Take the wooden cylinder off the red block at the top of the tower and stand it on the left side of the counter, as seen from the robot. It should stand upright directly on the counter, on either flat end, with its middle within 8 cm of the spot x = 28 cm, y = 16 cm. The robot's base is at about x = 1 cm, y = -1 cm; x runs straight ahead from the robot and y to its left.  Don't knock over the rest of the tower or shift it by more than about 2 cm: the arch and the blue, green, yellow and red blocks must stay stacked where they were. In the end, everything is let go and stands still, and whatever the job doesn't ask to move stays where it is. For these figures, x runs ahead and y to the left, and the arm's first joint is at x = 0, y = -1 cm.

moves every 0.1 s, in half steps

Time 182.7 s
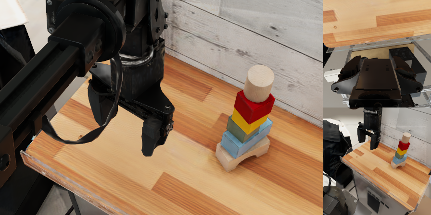C556 R493615319496598479420510560056

R513488506506494499500
R527476511510488499500
R551462525514486500500
R576450536516488498500
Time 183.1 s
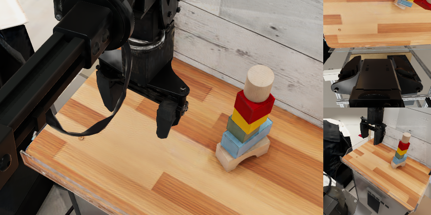C556 R498610323498599487414505551056

R583458533512494498500
R577476530508496499500
R567484525506494501500
R562492522506494501500
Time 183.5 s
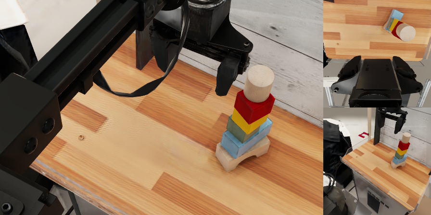C556 R511604330501600496411503546056

R558498517504496502500
R551502514504496502500
R543504511504498502500
R533504508502498502500
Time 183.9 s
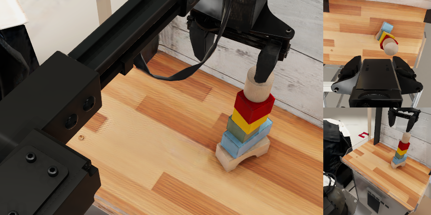C556 R520603332503600498410503543056

R526506505
R522512501
R520512499
R518510498
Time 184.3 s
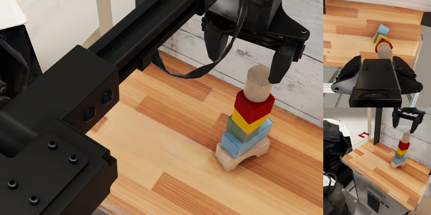C556 R523604332502600497409503542056

R518510500
R518510502
R516510500
R510508499
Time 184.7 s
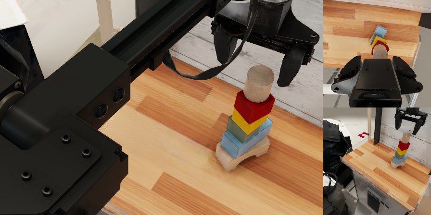C556 R525605332502600497409503542056

R506504501
R506504503
R506504501
R504504501
R504502501
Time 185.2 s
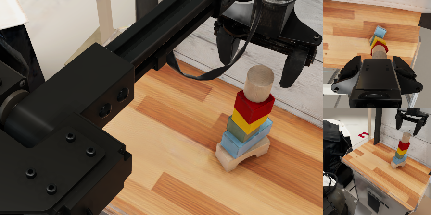C556 R526605332501600498410502543056

hold
hold
hold
hold
R502516498
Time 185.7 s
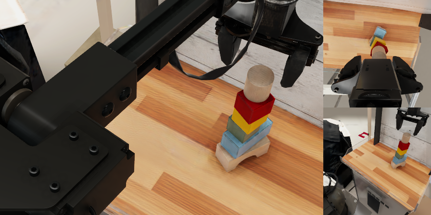C556 R527606333502600498409502542056

R505532495
R503544494500500500494
R499546494498500502494
R499532496
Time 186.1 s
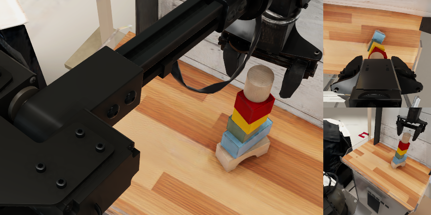C556 R528612333503600500409502542051

R498514498498500502460
R498506498500502500460
R498504498500502500463
R499502496500500500473
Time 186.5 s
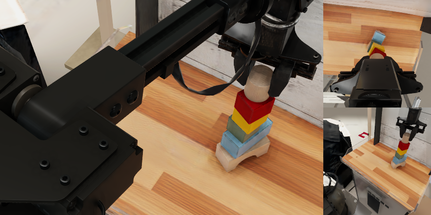C556 R528613333503600500409502542028

R497502496500500502473
R496502498500500500473
R502474502
R507446509
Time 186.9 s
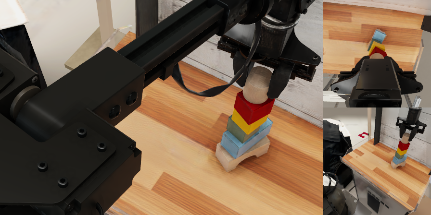C556 R528611333501600499410502543028

R505460507
R505482507
hold
hold
hold
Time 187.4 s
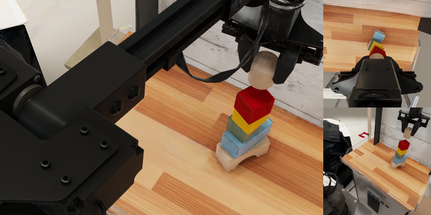C556 R528608334502600500409502543028

hold
hold
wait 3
R484500502
R469502508
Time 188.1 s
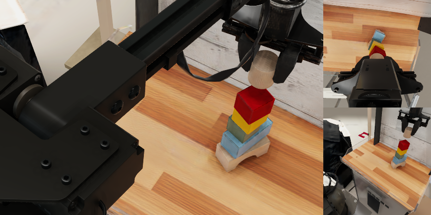C556 R528607334501600499410502543028

R446508515
R429512519
R423514522
R425518523
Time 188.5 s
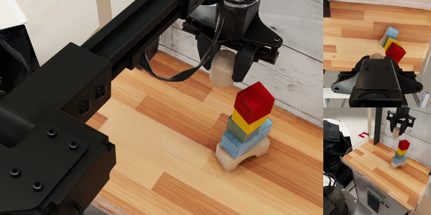C556 R517610336501600499411502545028

R427526521
R425532521
R444520515
R448524514
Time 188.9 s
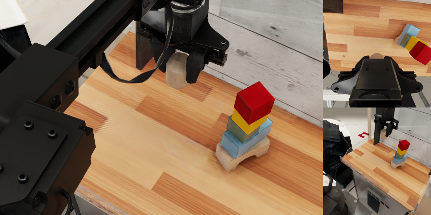C556 R506615339502600499410502544028

R442536515
R433544516
R448530510
R454536510
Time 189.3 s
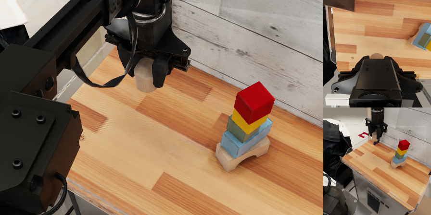C556 R497621342503600501410502544028

R452552512
R442562511
R455544504
R463548503
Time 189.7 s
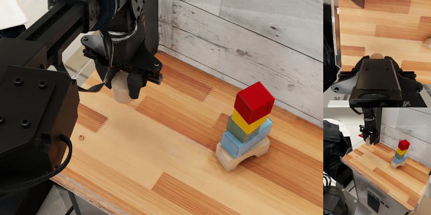C556 R490630344503600501410502543028

R465560508
R463568503
R470570500
R476568499
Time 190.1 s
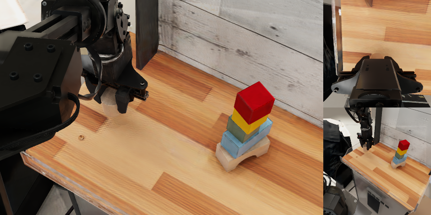C556 R486642346503600502410501543028

R484556496
R488542497
R490522499498500502515
R490508497498500502515
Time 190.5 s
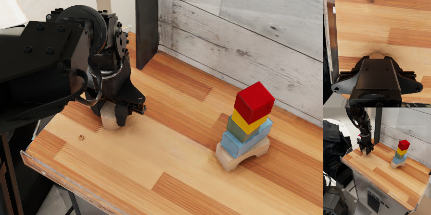C556 R485649346502600501410502543034

R492504497500500502513
R492502497
R492502497
R492502499
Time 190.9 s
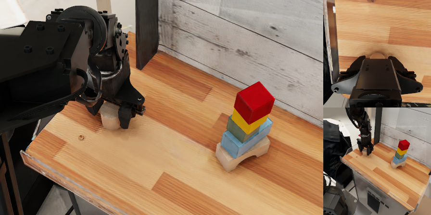C556 R485649346502600500410501543041

R494502499
R496480499500498500515
R498460500500500500515
R498434500500500500509
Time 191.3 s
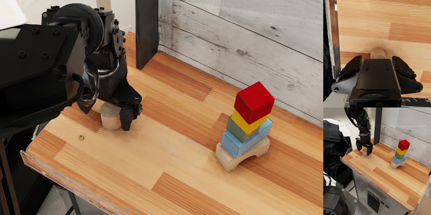C556 R484646344501600498409502543055

R499412504
R501438506
R503472508506500499500
R501492504
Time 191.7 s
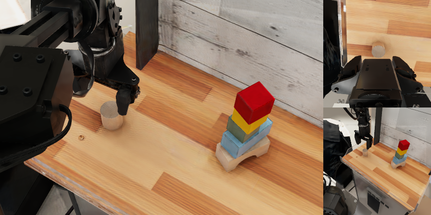C556 R483637344500600499410501543055

R502496502
R504496502
R504496502
hold
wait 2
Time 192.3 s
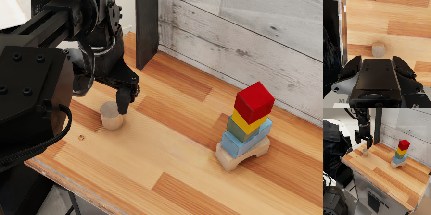C556 R483637344500600499410501543055

hold
hold
hold
hold
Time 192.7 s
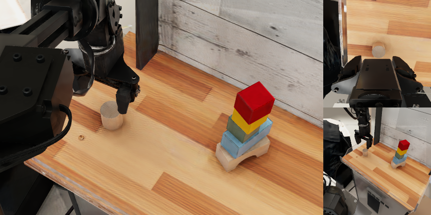C556 R483637344500600499410501543055

hold
hold
hold
hold
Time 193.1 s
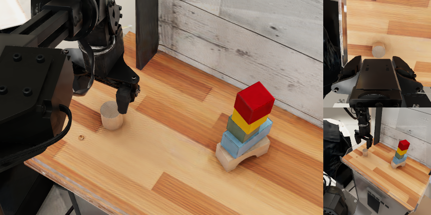C556 R483637344500600499410501543055

hold
hold
hold
hold
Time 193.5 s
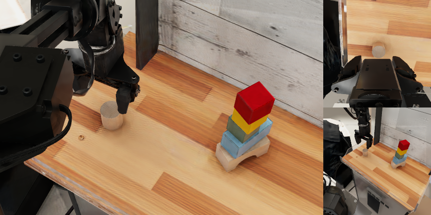C556 R483637344500600499410501543055

done
